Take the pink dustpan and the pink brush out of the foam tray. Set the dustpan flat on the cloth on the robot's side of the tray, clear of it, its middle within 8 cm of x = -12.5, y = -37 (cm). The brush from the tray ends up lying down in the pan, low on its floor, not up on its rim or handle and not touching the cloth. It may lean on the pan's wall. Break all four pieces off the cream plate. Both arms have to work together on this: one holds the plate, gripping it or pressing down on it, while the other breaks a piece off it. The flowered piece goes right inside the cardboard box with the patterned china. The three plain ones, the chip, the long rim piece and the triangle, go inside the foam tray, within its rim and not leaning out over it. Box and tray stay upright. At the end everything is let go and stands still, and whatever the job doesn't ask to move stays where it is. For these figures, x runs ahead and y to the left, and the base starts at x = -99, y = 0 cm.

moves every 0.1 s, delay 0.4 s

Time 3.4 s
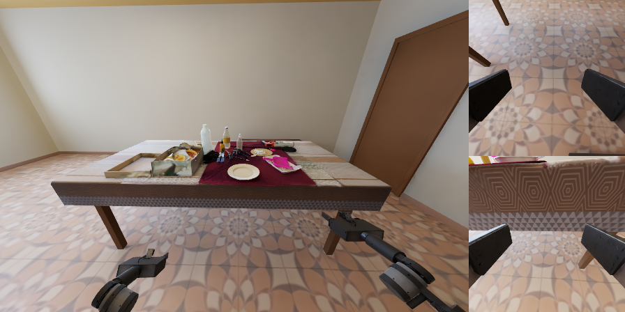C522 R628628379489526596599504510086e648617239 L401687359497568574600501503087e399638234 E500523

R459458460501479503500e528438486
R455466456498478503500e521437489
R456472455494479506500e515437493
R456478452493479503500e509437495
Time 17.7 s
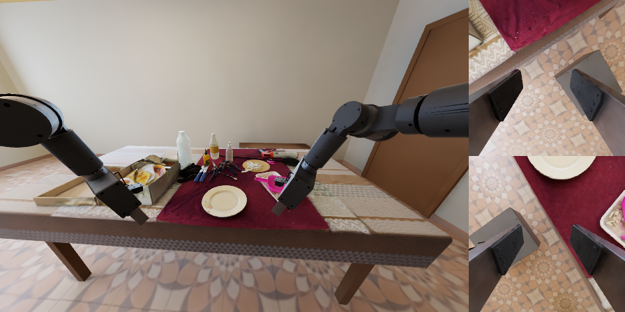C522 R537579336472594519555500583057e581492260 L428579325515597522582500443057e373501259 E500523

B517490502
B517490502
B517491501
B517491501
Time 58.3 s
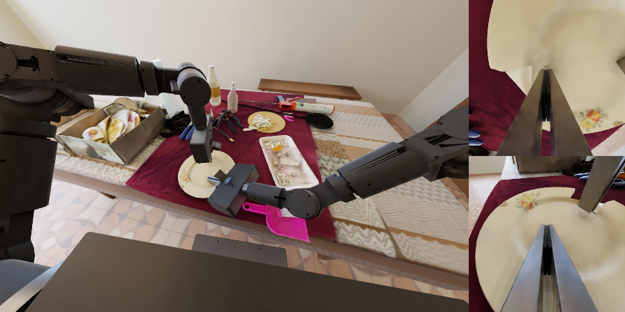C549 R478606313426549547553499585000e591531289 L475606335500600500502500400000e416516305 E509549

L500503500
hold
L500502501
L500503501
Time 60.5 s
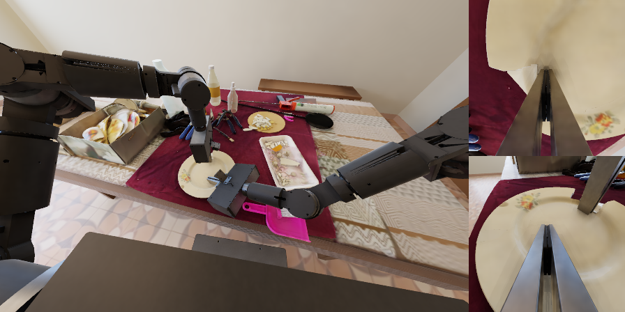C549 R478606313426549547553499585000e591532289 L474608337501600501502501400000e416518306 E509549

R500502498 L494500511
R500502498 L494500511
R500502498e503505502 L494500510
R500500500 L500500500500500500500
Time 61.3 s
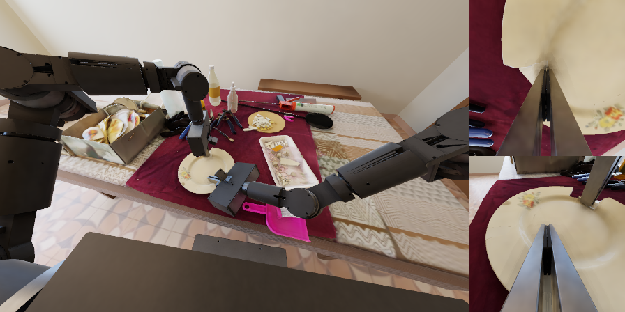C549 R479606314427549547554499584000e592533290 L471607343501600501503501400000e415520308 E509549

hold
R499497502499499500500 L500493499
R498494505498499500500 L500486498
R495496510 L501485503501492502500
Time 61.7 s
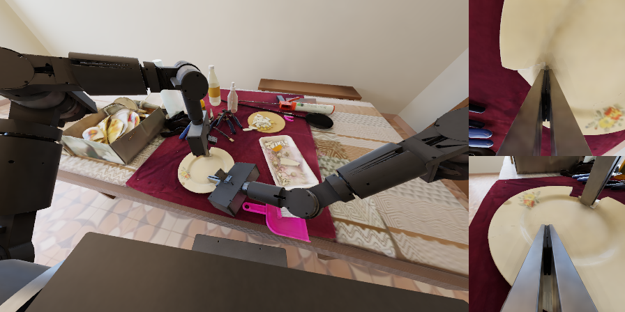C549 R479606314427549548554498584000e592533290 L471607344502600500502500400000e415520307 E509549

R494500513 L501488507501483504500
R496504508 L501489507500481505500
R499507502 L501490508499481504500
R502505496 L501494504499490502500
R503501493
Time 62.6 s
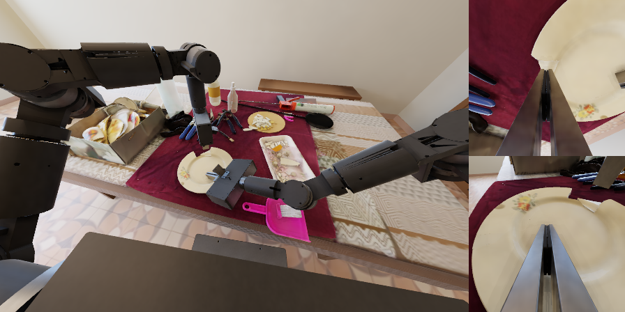C549 R477606318426549546553500585000e592534290 L471599348495600499531501405000e424519305 E509549

hold
hold
hold
hold
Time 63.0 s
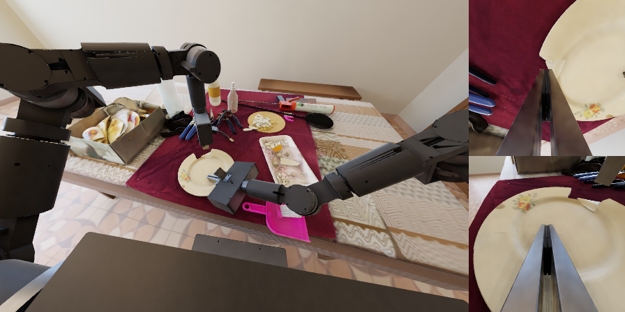C549 R478606315426549546553500585000e593534290 L471599348495600499531501405000e425519305 E509549

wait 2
R500502499 L499510497498499507500
R500502499 L498519494496499514500
L499516496498499508500
L500512498
L500506501
L500504500
L500504500
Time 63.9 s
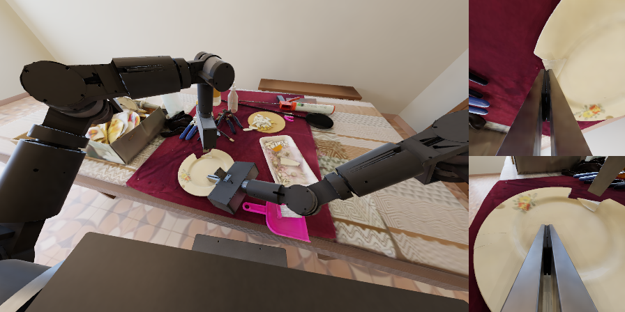C549 R478606315426549546553500585000e593534291 L471605345483598495531501405000e433524305 E509549

L500504501
L500503501
R501502500 L500502500
hold
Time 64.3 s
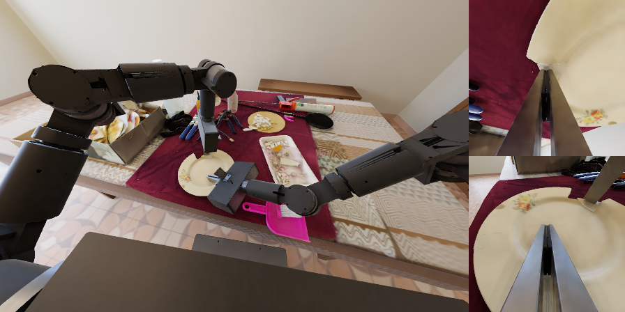C549 R478606315426549546553500585000e593534291 L471606345483599496531501405000e434525305 E509549

hold
L500502501
hold
hold
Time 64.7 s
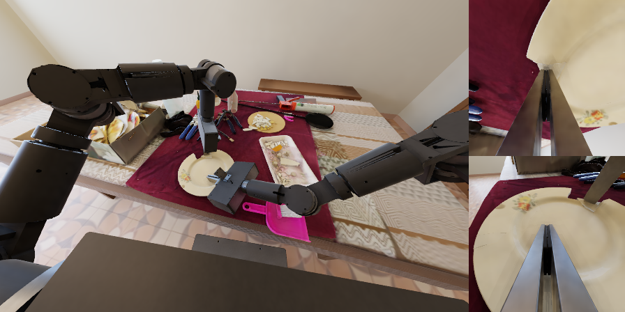C549 R478606315426549546553500585000e593534291 L471607345484599496531501405000e432524306 E509549

hold
L500500501501500497500
L500497501502500493500
L500496503502500495500
L499497505
L497501504
L497503504
L498504503
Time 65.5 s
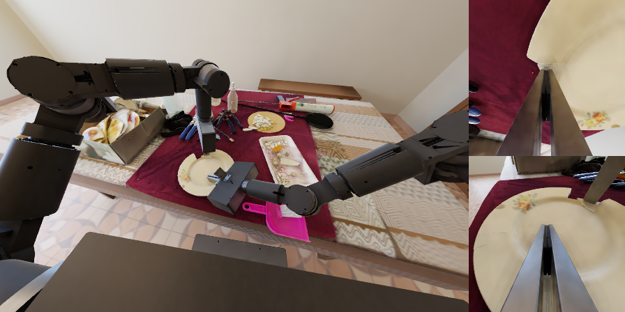C549 R478606315426549546553500585000e593535291 L471606346489599497531501405000e429522306 E509549

L498503502
L498501503
L498500504
L498500504
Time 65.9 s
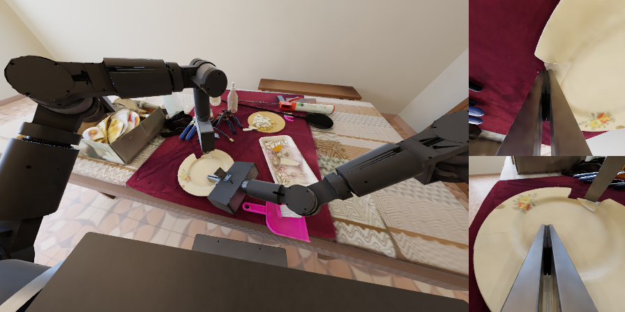C549 R478606315426549546553500585000e593535291 L470607347489599498531501405000e428523306 E509549

L498499504
L497499504
L498500503
L499502502
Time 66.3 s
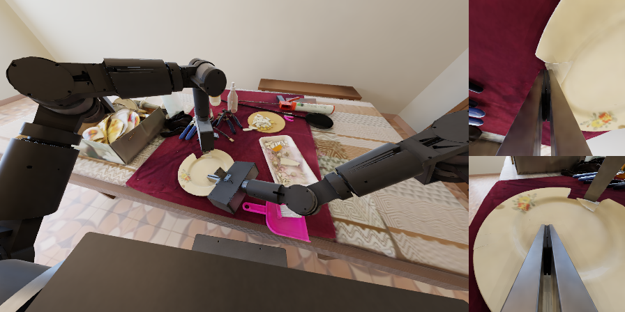C549 R478606315426549546553500585000e593535291 L470607348490599497531501405000e428523307 E509549

L498504502
L498504502
L498504502
L498504502
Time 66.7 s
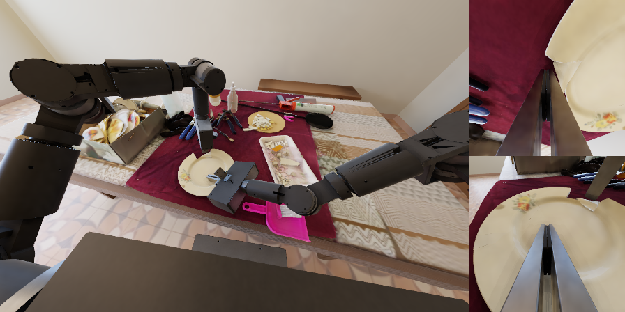C549 R478606315426549546553500585000e593535291 L469607350489599498532502405000e428523307 E509549

L498504502
L498504503
L498504502
L499502501
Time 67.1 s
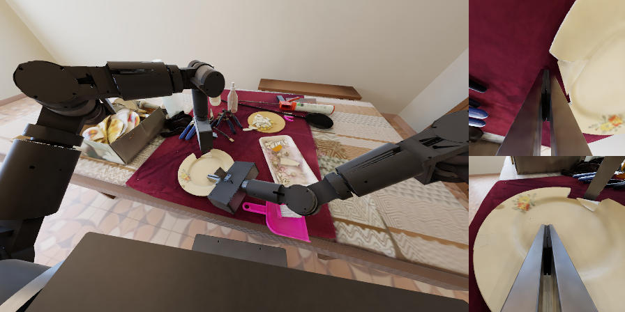C549 R478606315426549546553500585000e593535291 L468608350489599498532502405000e427524308 E509549

hold
hold
hold
hold
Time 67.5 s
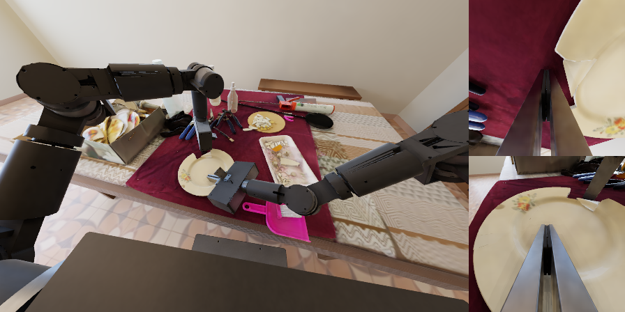C549 R478606315426549546553500585000e593535291 L467610351489599498531501405000e427525308 E509549

L500500500
L500499500
L500498499
hold
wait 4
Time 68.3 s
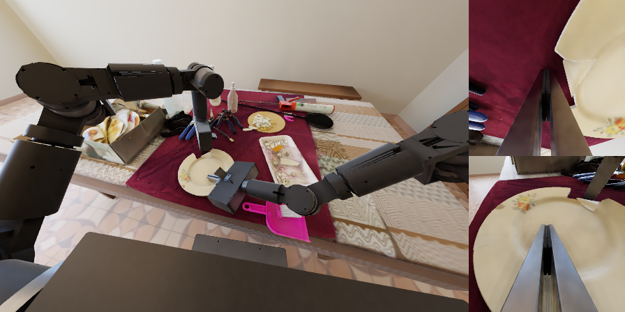C549 R478606315426549546553500585000e593535291 L467610351489599498531502405000e427524308 E509549

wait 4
L501490500
L501479499
L502484496501489499500
L504492493502478499500
L505497491502474498500
L506499490502472498500
L506499490501471498500
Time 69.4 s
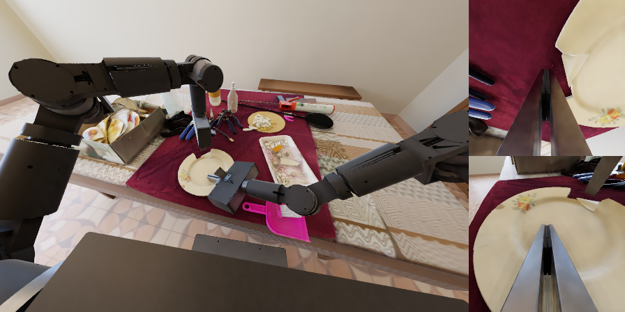C549 R478606315426549546553500585000e593535291 L467604350490599498539502408000e427522307 E509549

L506500490502472498500
L506500490502472498500
L506499490502472498500
L506500490502472499500
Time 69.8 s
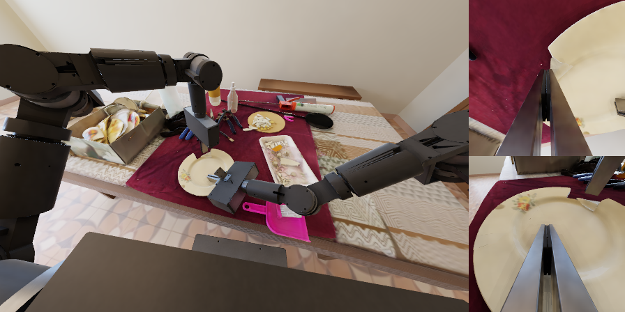C549 R478606315426549546553500585000e593535291 L470604346493600497573503432000e426518304 E509549

L506500490502472499500
L506500490502471498500
L506500490502471498500e494491495
L504504493502482499500e493499501
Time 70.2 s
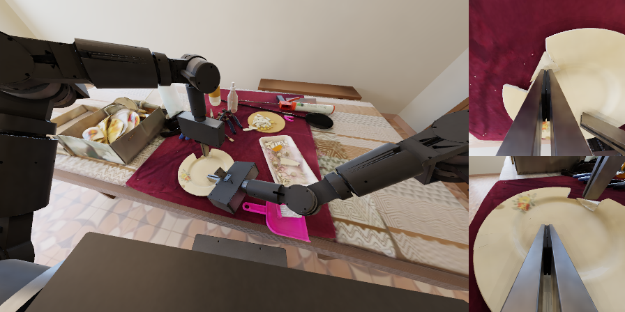C549 R478606315426549546553500585000e593535291 L472604341497600498596502470000e425513301 E509549

L502509495501493500500
L501506498
hold
hold
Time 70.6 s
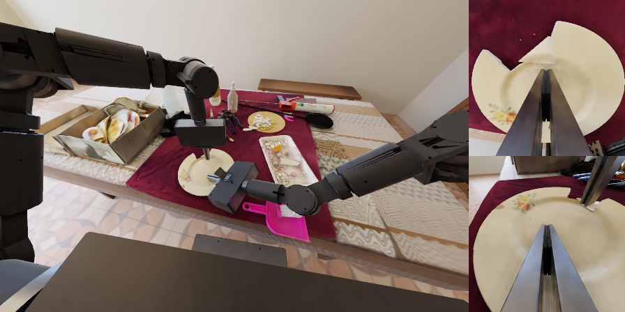C549 R478606315426549546553500585000e593535291 L475605337500600500600500508000e424509298 E509549

hold
hold
hold
hold
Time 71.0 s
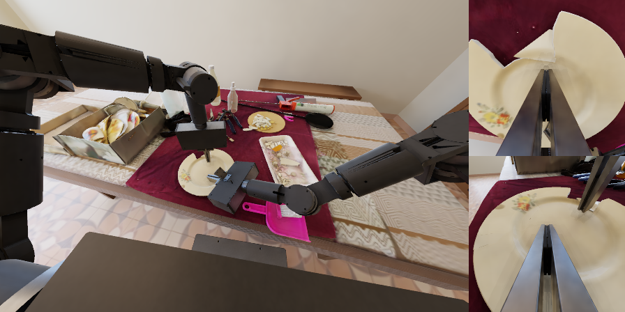C549 R478606315426549546553500585000e593535291 L475606337500600500599500511000e424510299 E509549

hold
L500501501
L500502502
L499502502
L499501502e495504505
L499501502e494505506
L499502502500499500500
L499502502
L499502502
L500502501
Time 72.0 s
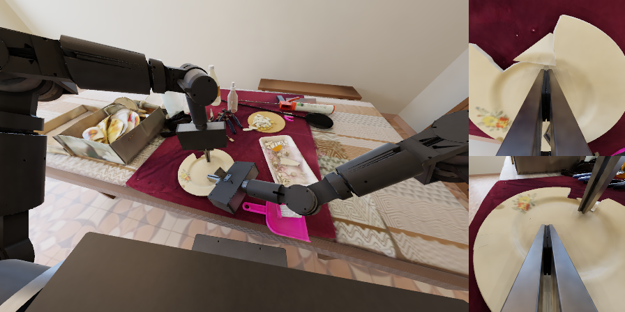C549 R478606315426549546553500585000e593535291 L475607338499600500599501511000e423511300 E509549

L500502500
L500502500
L500502501
L500503501
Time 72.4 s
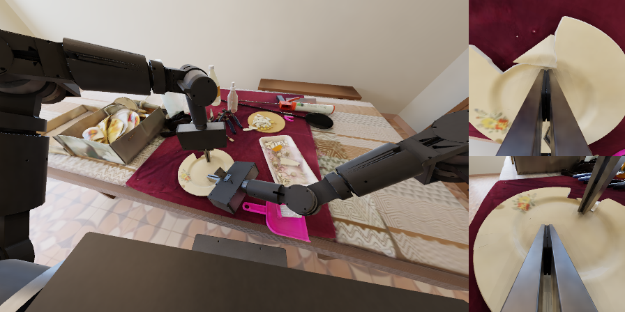C549 R478606315426549546553500585000e593535291 L475608338499600500599501512000e423511301 E509549

L500502500
hold
L500500500
L500499500
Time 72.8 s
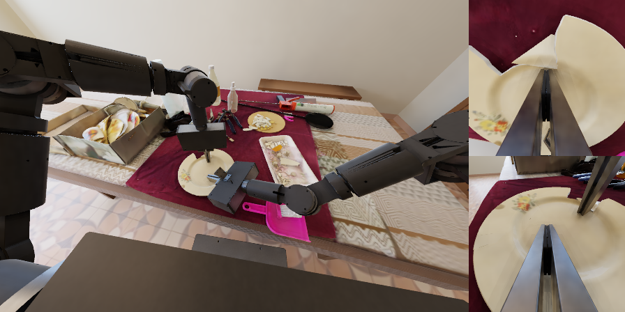C549 R478606315426549546553500585000e593535291 L474609338499600500599501512000e423512301 E509549

L500498500
hold
L499499501
L498499502
L498499503
L498499503
L498499504
L497499505
L497500505
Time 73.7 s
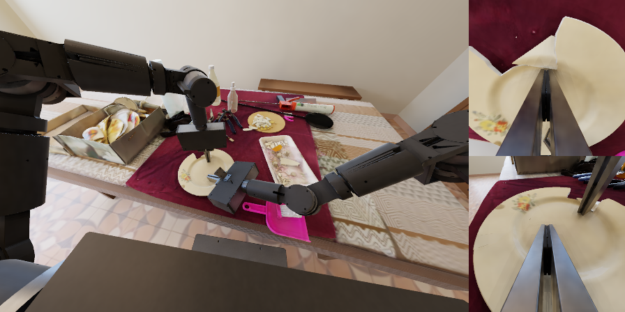C549 R478606315426549546553500585000e593535291 L474608338500600500599500512000e423512301 E509549

L497500505
L498500504
L498500504
L500500500
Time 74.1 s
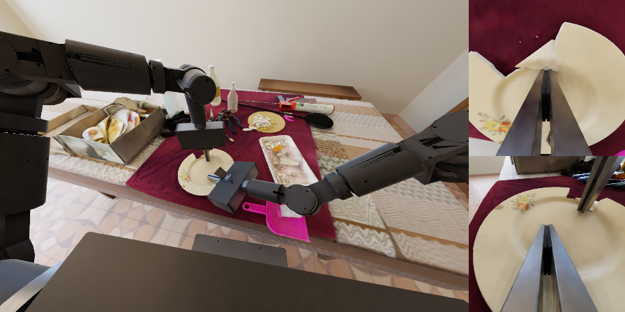C549 R478606315426549546553500585000e593535291 L473608340500600500599500511000e422512301 E509549

R500501499 L500500500
R500501499
R500502498
R500502498 L500494500
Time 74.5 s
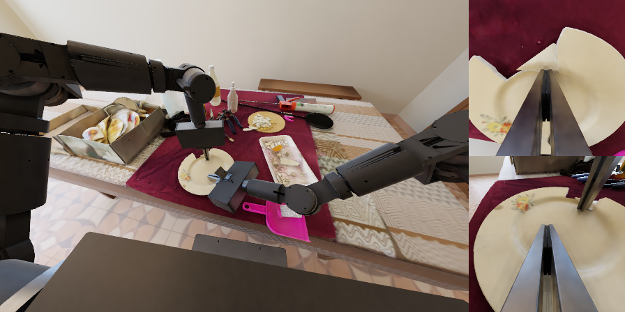C549 R478606316426549547553499585000e593535291 L473608340500600499599500512000e422513302 E509549

L500489499
L497492503
L493498507500499500500
R501501496 L492499508500498500500
R502501493 L492499508500498500500
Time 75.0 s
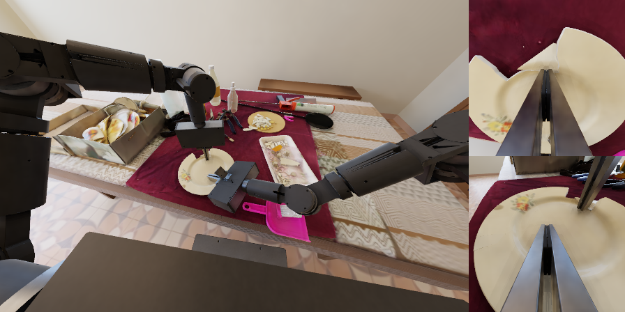C549 R478606316426549547553500585000e593535291 L473607341499600500599501512000e422512302 E509549

R502502491 L492499508500498500500
R502502491 L492499508
R502501495 L496500504
R501502498
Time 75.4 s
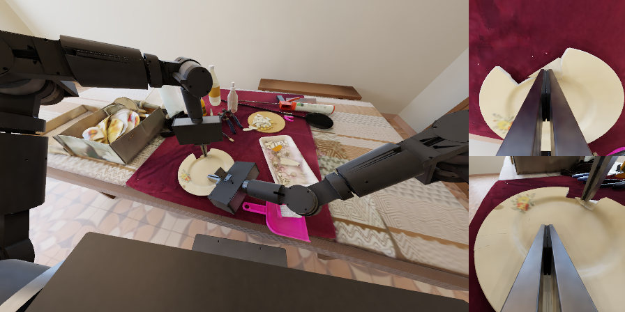C549 R479606314426549546553499585000e593534291 L470605344500600500599500514000e420512302 E509549

R500502499
hold
hold
hold
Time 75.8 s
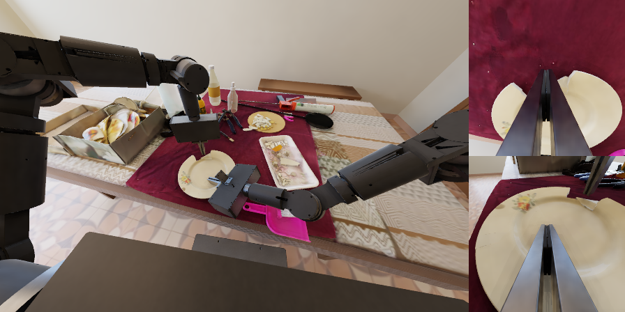C549 R479606312426549546553499585000e593534290 L468605346500600500599500515000e420513303 E509549

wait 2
R500502499 L502502498500501500500
R500502499 L503505495500504500500
R501502499 L502505497
R501502499 L500504500
L499504501
R500502499 L499503501
L500503501
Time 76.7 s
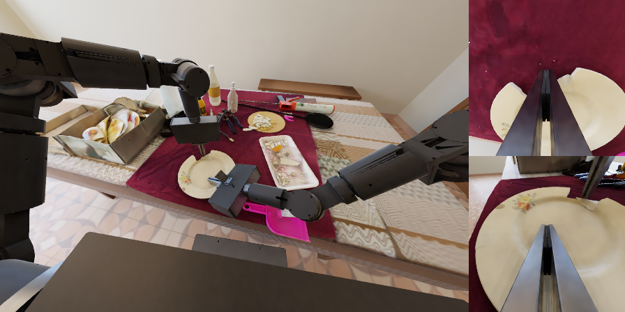C549 R479606312426549546553499585000e593534290 L468606345499600500599501513000e419513303 E509549

L500504501
L500503501
R501502499
hold
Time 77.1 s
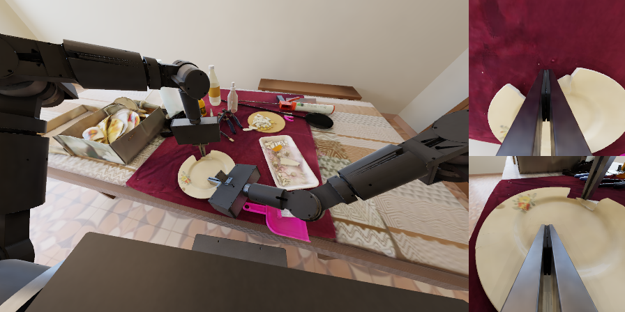C549 R479606312426549546553499585000e593534290 L468607345500600500599500512000e419513303 E509549

R500502499
R500502499
hold
R500502499
R501501499
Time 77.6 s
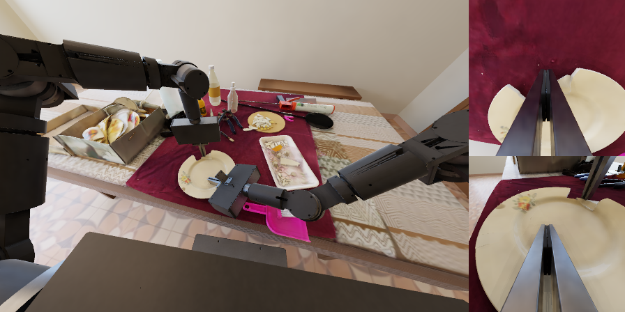C549 R479606312426549546553499585000e593534290 L468607345500600500599500511000e419513303 E509549

R501501499
R500502499 L500501500
R500502498 L499502500
R501502499 L497501504
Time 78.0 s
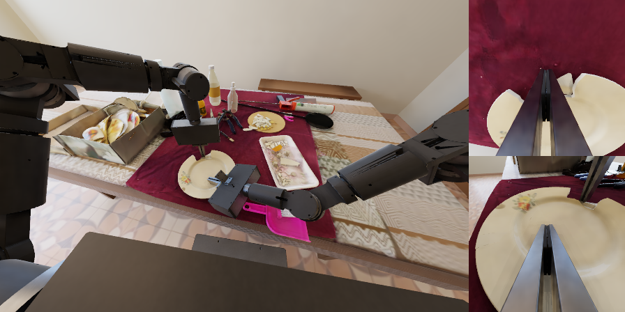C549 R479606312426549546553499585000e593534290 L468609346499600500599501512000e419514304 E509549

R501502500 L496501507
L495501508
R500502499 L495501508
R502502495 L498490504
R505502492 L500480500
R503502494 L502485499500512500540
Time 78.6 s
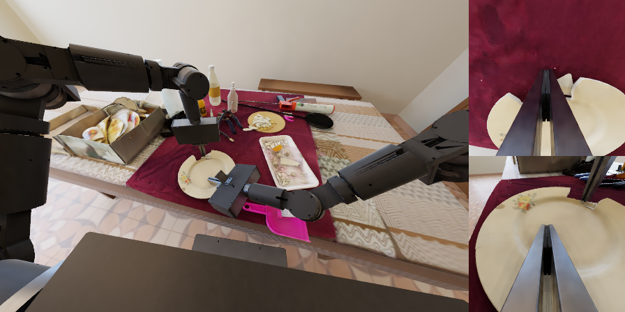C549 R479606312426549546553499585000e593534290 L467609348500600501599500512000e419514304 E509549

R501502498 L502494499500524500540
L502498499500528500525
R501502499 L503498499500529500500
R501502499 L503498498500529500500
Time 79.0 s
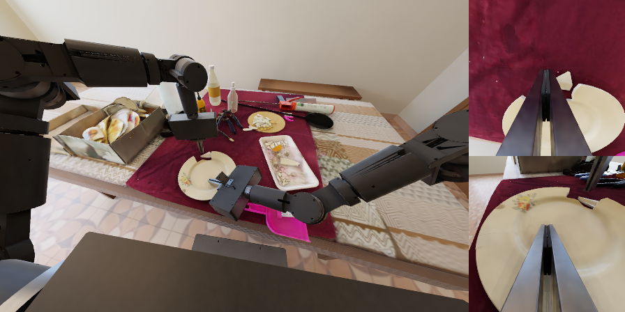C549 R480606311426549547553499585000e594534290 L466604349500600500600500508010e419514304 E509549

L503498498500528500500
R500502499 L503498498500528500500
R500502498 L503498498500529500500
R501502499 L504498499500529500500
